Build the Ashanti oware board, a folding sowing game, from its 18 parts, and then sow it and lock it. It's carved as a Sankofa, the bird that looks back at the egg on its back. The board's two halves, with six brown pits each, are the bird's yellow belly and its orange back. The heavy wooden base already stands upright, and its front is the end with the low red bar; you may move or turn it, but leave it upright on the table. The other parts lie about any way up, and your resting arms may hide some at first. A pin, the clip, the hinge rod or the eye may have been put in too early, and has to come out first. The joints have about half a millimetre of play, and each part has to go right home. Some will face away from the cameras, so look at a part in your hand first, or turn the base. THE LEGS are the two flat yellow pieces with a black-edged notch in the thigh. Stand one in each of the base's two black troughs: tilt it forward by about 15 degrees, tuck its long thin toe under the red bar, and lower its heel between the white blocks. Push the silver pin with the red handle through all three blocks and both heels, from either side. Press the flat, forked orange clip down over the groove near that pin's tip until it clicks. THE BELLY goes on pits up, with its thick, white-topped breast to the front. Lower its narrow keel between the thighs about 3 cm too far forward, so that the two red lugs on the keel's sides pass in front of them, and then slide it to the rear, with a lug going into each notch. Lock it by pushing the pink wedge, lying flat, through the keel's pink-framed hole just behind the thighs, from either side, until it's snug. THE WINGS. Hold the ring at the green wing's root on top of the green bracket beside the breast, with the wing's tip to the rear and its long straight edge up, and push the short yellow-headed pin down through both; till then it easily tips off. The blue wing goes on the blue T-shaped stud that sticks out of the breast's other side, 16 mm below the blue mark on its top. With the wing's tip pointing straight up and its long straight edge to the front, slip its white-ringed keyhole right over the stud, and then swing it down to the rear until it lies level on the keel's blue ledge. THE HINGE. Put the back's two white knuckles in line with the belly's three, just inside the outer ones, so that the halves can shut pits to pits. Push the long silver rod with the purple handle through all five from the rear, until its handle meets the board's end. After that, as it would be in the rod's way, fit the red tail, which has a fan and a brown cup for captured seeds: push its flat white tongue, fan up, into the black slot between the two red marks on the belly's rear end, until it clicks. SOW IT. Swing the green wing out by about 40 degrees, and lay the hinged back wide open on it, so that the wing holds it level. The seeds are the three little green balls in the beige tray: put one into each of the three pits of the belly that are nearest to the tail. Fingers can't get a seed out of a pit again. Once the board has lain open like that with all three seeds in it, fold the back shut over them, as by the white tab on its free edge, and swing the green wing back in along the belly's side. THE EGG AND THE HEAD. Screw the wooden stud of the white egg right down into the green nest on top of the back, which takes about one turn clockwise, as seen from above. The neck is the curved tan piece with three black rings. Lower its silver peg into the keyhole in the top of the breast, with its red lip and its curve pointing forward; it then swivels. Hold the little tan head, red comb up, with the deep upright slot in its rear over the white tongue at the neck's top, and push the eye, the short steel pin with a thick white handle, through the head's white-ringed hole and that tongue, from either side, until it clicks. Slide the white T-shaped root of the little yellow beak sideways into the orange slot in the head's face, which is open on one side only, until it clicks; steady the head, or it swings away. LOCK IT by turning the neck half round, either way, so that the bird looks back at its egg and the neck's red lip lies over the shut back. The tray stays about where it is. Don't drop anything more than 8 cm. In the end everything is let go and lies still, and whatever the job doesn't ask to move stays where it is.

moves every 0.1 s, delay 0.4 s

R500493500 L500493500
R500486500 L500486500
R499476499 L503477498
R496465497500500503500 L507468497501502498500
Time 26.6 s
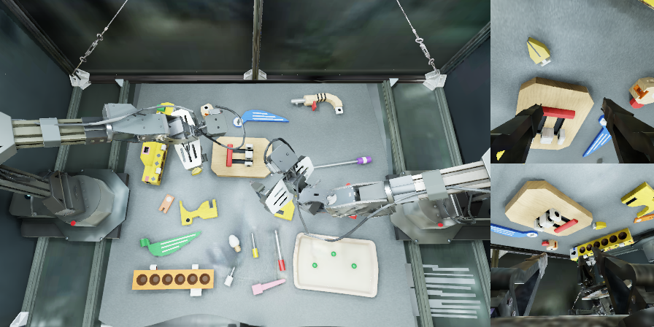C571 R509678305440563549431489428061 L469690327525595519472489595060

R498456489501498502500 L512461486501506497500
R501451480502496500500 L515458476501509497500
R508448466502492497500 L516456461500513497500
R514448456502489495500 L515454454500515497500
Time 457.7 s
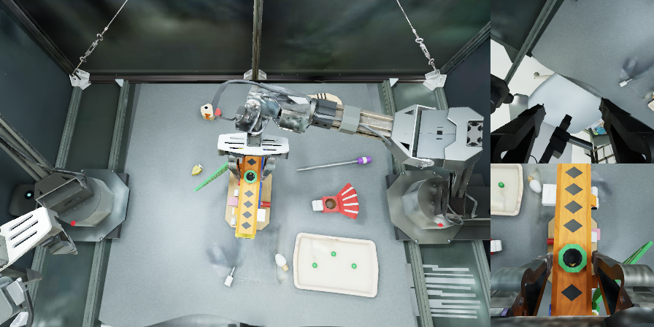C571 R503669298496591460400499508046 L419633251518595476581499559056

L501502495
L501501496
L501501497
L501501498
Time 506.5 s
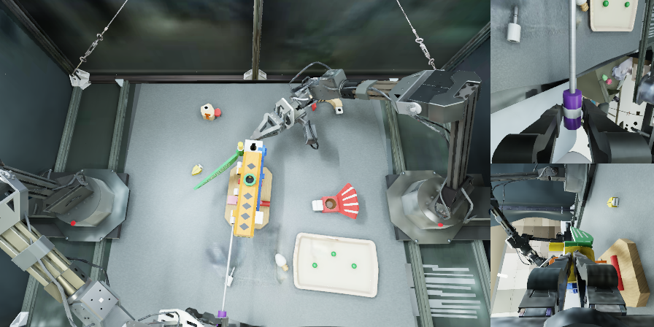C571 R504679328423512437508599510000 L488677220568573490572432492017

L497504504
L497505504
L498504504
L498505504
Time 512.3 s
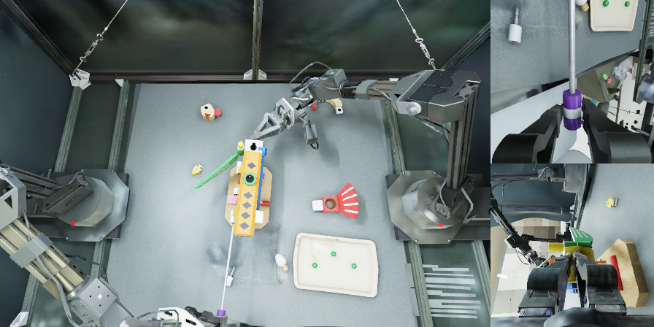C571 R504680329423512438508599510000 L487677221567573490573432492017

L501497501
L501497500
L501499500
L501500501
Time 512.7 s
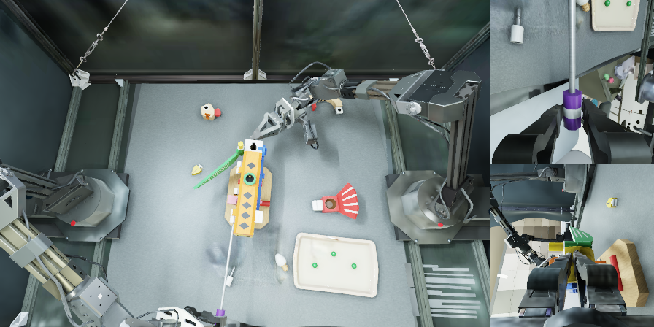C571 R504680329423512438508599510000 L487677221567574490573433491017

L500502500
L500502500
L500504500
L499505500
L499505501
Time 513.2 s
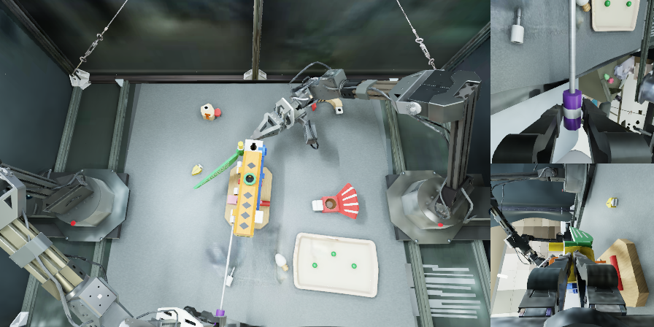C571 R504680329423512438508599510000 L487677221567574490573432492017

L500504501
L499503500
L499501500
L499500500
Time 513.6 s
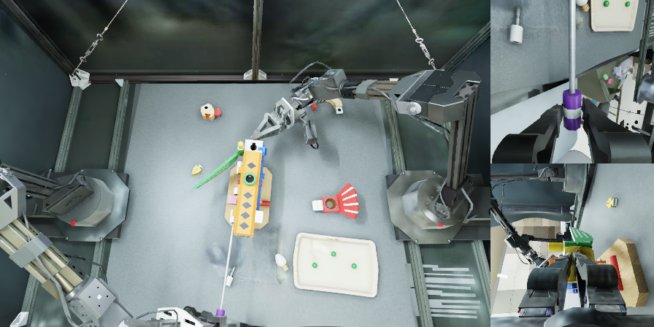C571 R504680329423512438508599510000 L487677221567573490573432491017

L499499501
L499498500
L499497500
L499497500
L500496500
L502498500
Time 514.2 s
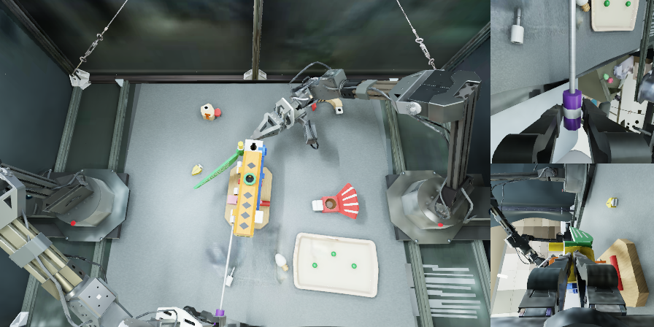C571 R504680329423512438508599510000 L487677221567573490573432491017

L503500501
L504501501
L504502502
L505501504
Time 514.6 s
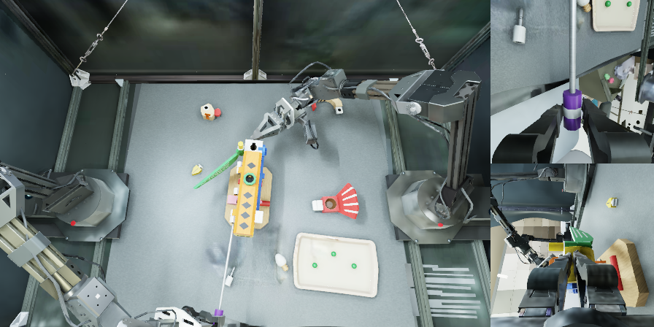C571 R504680329423512438508599510000 L486677221567574490573433491017

L504502504
L504502504
L504501505
L504502505
L503502504
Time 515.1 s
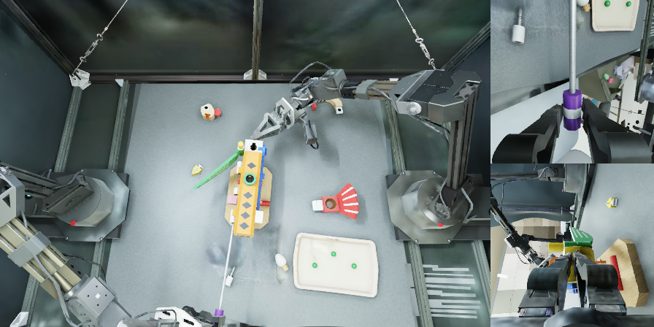C571 R504680329423512438508599510000 L486677221567574490573432491017

L503502505
L503501504
L503501504
L504501504
L504501504
L503501505
L504501504
L503501504
L503501504
L503502505
L504502505
L504501505
L503501504
L504501505
L503501504
L504501504
L503502504
L504501504
L500503500
L500503500
L500503500
L500503500
L499503500
L500503501
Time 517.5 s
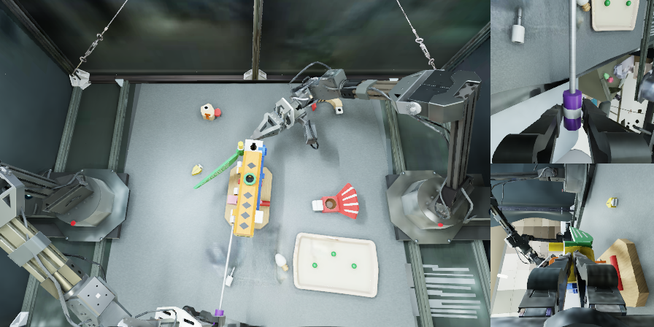C571 R504680329423512438508599510000 L487677221567573489573432491017

L499503500
L500503500
L500503500
L500503500
L500503500
L500503500
L500503500
L500503500
L500503501
L500503500
L500503501
L500503501
L500503500
L500503500
L500504499501499500490
L501505497502498500490
L501505497
L501504497
L501502497
L501502497
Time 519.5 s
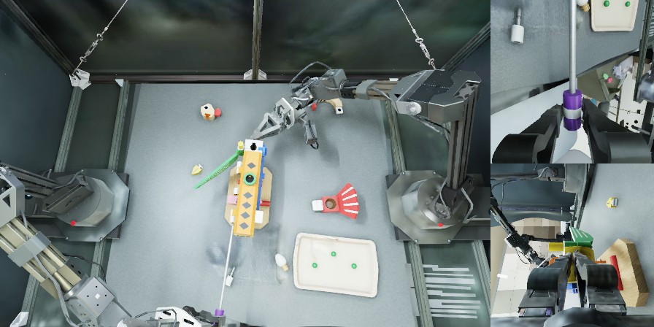C571 R504680329423512438508599510000 L486677221568573490573432491017

L501503497
L501503497
L501503497
L501502497
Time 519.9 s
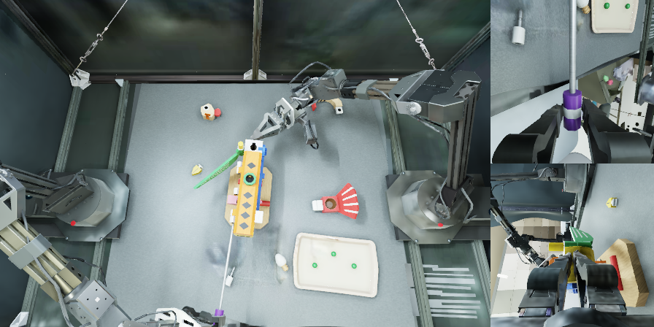C571 R504680329423512438508599510000 L487677221568573492573432491017

L501503497
L501503497
L501503497
L501503497
L501502497
L501503497
L501502497
L501503497
L501503497
L501503497
L501503497
L501503497
L501503497
L503505496500498500490
L505507496
L506508495501497500490
L506508495501497500490
L505506498
L503505500
L503504500
L503504501
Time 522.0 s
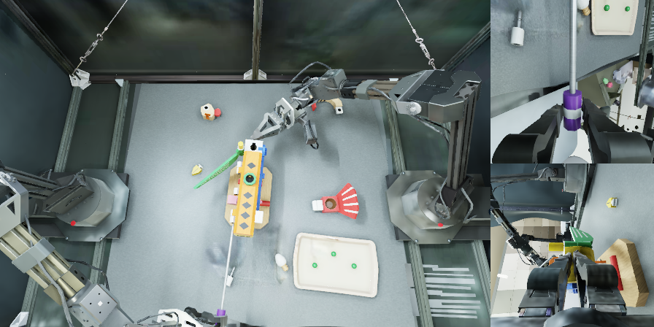C571 R504680329423512438508599510000 L488679221568573494572432492017

L502503501
L502502501
L502501501
L502499501
L502498501
L502496500
L503494501
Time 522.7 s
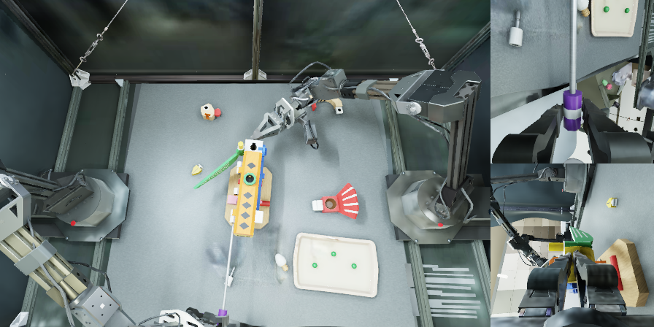C571 R504680329423512438508599510000 L488679221568573494572431492017

L502493501
L503493500
L503494501
L503496500
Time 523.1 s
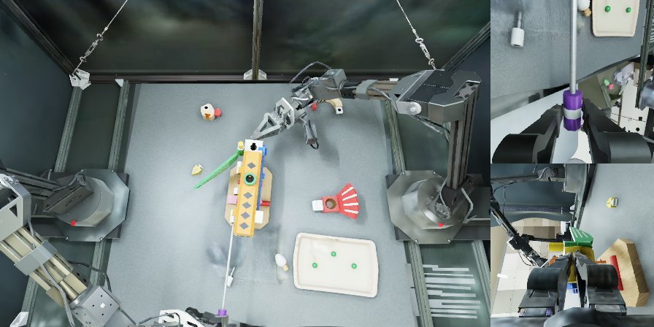C571 R504680329423512438508599510000 L488679221568573495573432492017

L502498500
L502499500
L502501500
L501502501
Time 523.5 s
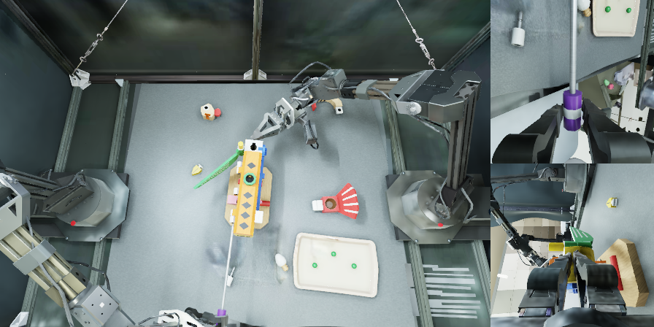C571 R504680329423512438508599510000 L488678221567574494573432492017

L501504501
L500505501
L500506501
L500505501
L499503501
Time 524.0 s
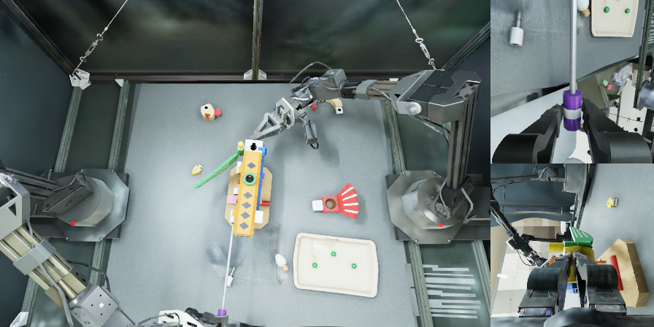C571 R504680329423512438508599510000 L488678221568573494572431493017

L499501501
L499500501
L499499501
L499498501
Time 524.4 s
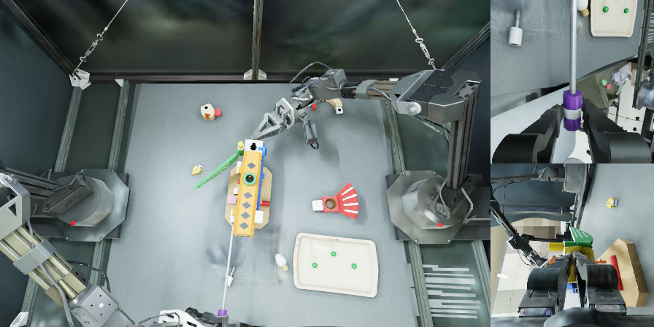C571 R504680329423512438508599510000 L488678221569572494572431493017

L499496501
L499495501
L500496501
L501497501
L501498501
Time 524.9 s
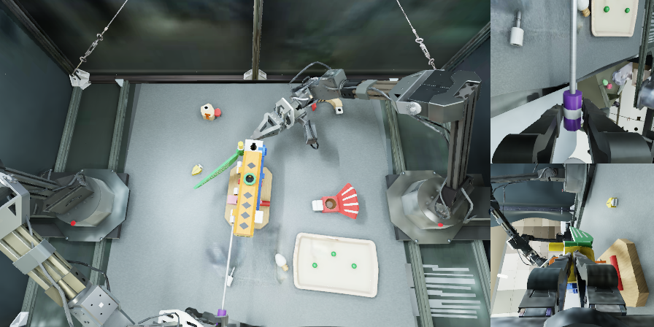C571 R504680329423512438508599510000 L488678221568573494573432493017

L501500501
L500502501
L500503501
L500504500
L500505501
L499507501
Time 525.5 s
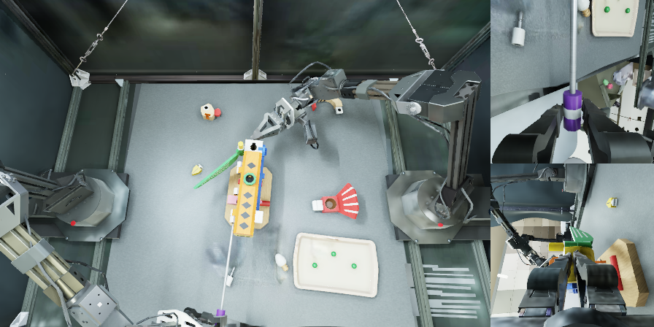C571 R504680329423512438508599510000 L488678221568573494573432493017

L499506500
L499505501
L499505500
L499505500
